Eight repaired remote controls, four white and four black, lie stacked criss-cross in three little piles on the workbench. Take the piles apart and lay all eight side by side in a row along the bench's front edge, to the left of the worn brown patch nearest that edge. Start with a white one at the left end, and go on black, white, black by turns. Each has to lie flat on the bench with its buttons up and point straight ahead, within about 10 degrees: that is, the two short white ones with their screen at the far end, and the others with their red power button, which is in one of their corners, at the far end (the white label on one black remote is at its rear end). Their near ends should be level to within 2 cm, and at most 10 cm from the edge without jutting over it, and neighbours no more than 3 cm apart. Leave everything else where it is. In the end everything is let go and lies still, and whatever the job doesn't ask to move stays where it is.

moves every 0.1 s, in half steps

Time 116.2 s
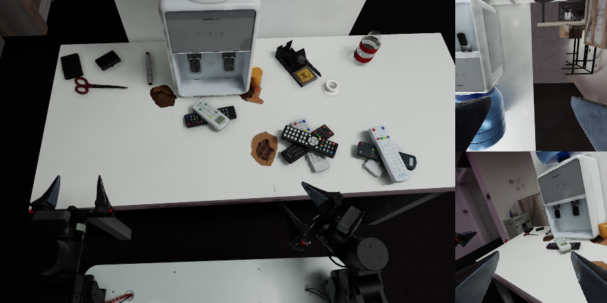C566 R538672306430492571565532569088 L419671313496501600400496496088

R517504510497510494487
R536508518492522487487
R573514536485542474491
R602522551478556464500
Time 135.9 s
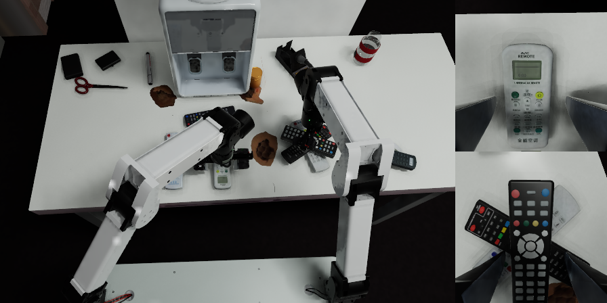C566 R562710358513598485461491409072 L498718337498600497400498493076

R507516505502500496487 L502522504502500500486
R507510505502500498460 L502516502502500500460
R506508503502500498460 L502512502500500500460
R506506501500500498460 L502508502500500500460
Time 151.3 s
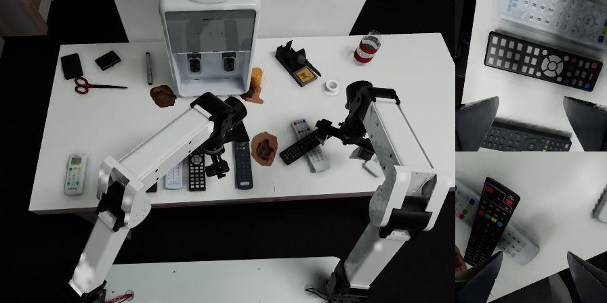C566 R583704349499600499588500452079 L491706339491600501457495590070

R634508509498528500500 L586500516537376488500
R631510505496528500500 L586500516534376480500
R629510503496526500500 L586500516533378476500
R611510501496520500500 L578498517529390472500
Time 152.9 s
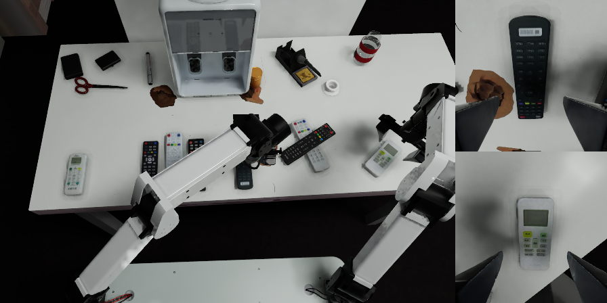C566 R621706351498600498571500430079 L514707341496597525400498493070

L502496502
hold
hold
hold
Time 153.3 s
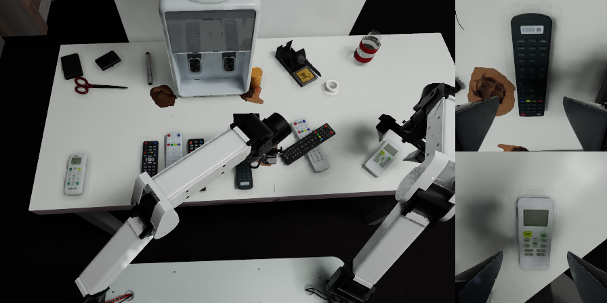C566 R621706351498600498571500430079 L515706342496597526400498493070

hold
R500522498 L498524502
R500544496 L499548506
R502554500502500498500 L499560510
R505554506506500495500 L502556514
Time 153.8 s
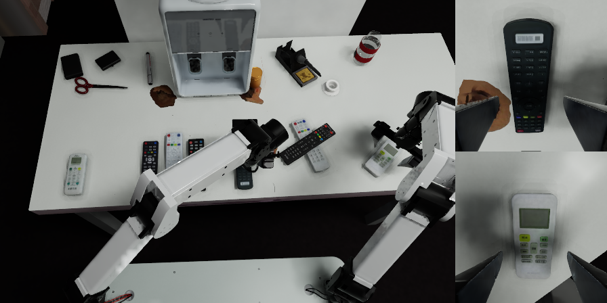C566 R620714349498600497571499430079 L514715342495597524400497492070

R505542507 L503544512
R505530507 L505530511
R505516507502500498486 L503520508502502498486
R505512506502500498487 L498518504500502500487
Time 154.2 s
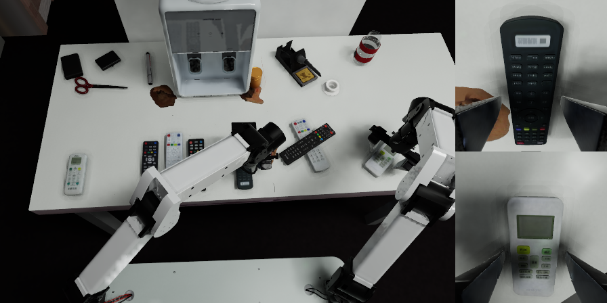C566 R620720350498600498571500430071 L514720343496597526400498492062

R504508504502500498460 L500514502500502500460
R504504504502500498460 L502510504500502500460
R502502502500500498460 L500508502500502500460
R502502502500500498460 L500508502500502500460
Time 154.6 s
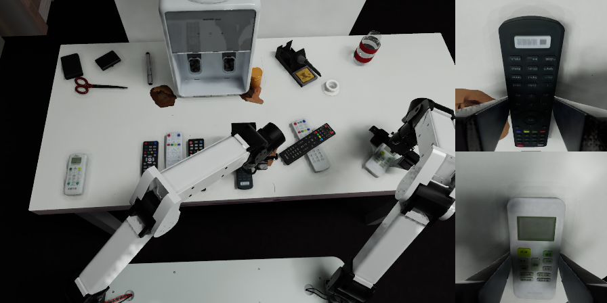C566 R620720350499600498571500430054 L514720343496597526400498492045

R504486502500500498460 L500496502500502500460
R504472502500500498460 L500486502
R468450498502494500490 L478466499498504500490
R429436494502488500490 L455452497498506500490
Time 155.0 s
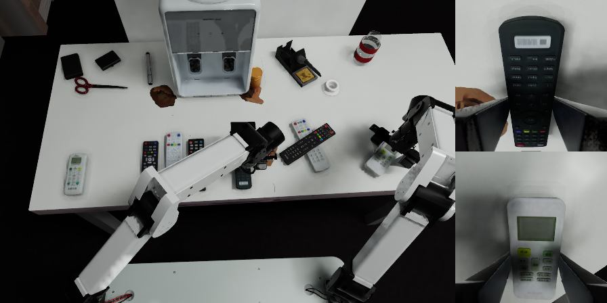C566 R620718349499600497572499430054 L513719343496597525400497493045

R380438490502480500490 L415450496496510500490
R356452488502476500490 L387456499498512496490
R345468484500472500490 L371472499498512496490
R345472486502472500490 L371482499499512494490
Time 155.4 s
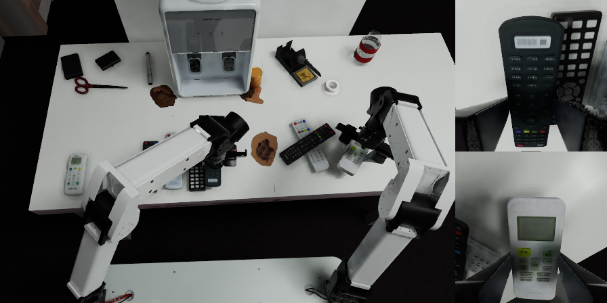C566 R594708347500600497583498445054 L492711341495597522400496497045

R347476485502470500490 L377486498499512494490
R347480485502468500490 L377490496501512494490
R347484483502468500490 L375492498502508496490
R345486484502468502490 L373494497502506496490
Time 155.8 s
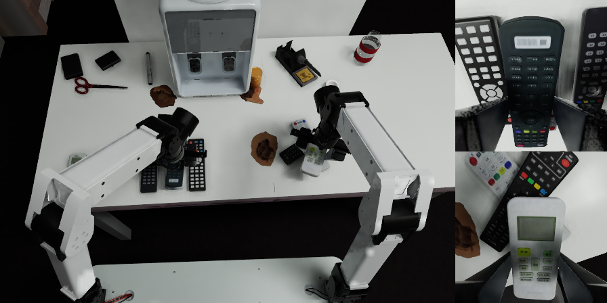C566 R560705344501600497595498469054 L463709340498598521400498500045

R345486484500468502490 L373496497504504496490
R345486486500470502490 L373498497504502496490
R345496486500472500490 L375500498504500496490
R345500482500474500490 L375502498506498497490
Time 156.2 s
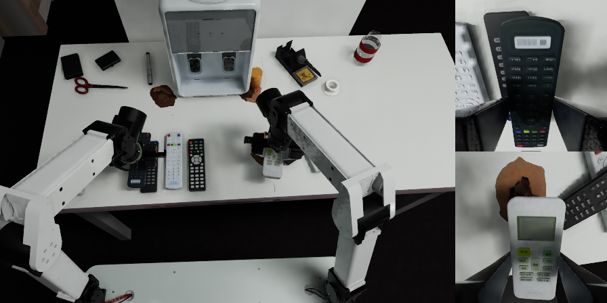C566 R530704341502600498600498491054 L437709338498598521400499496045

R345508484500476500490 L375506496506498497490
R347514483500478500490 L377508496506498497490
R372534487498484500490 L397514500506498499490
R396548488498488500490 L415520500506500499490
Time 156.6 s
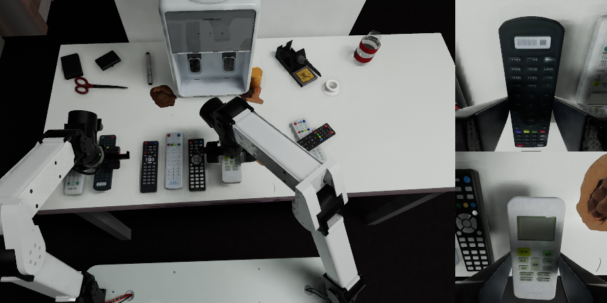C566 R505707338502600498600498506054 L416711337496597522400498491045

R443550496 L456526503506502497490
R476544501 L485530506506504497490
R495520507 L505522507504504496490
R497506508 L505510507
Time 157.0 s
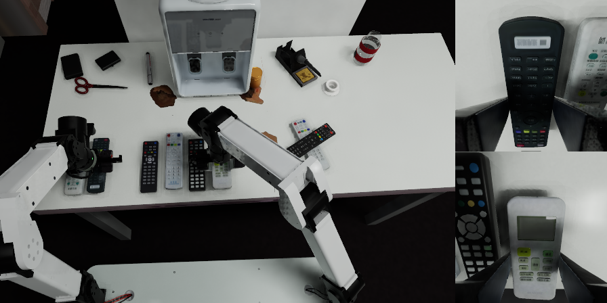C566 R498716336503600496600498509054 L410716336496597524400498491045

R497498506 L505502506
R498498504 L503502506
R498498504 L505502506
R498498504 L505502506
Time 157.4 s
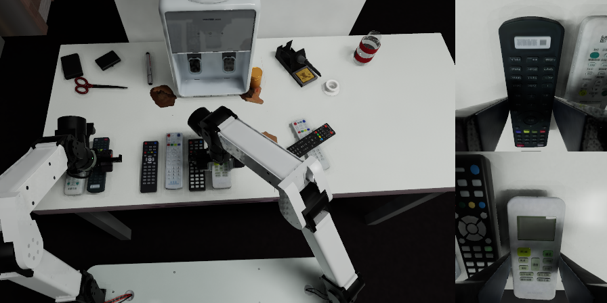C566 R498716337502600497600498508054 L410716337497597525400499491045

R498498504 L502500504
L502500502
hold
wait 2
R500508498 L500510500
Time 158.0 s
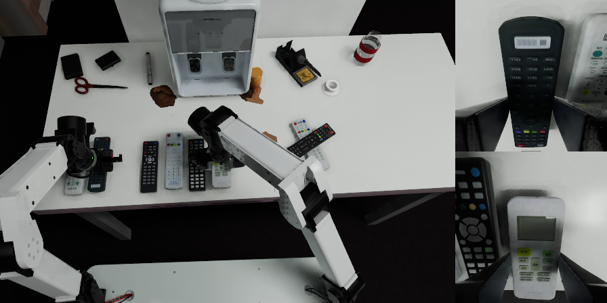C566 R498716337502600497600498508054 L410716337498597525400500492045

R501518494498498500490 L500518500
R501522494 L500522500
R499518494 L500518500
R498514496 L500512502
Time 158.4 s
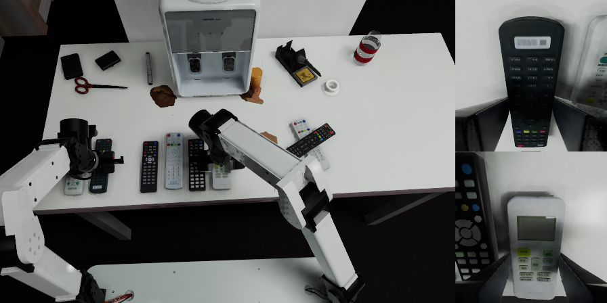C566 R498719337502600497600498508054 L410720337498597525400500492045

R500512496 L500508500
R500508496498498500514 L500504500500500502514
R500508496498500500512 L500504498500500500513
R500496496498500500510 L500490498500500500511
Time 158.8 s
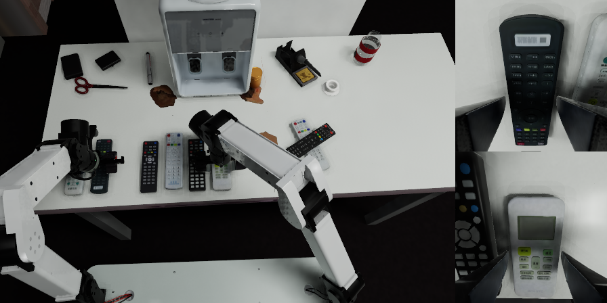C566 R498720337502600497600499508064 L410720337498597526400500492056

R502486496 L500478498
R506462497498500498505 L520450498496502498511
R510440499498502498505 L542428497496502496511
R543424509498514498500 L590434494491504495506
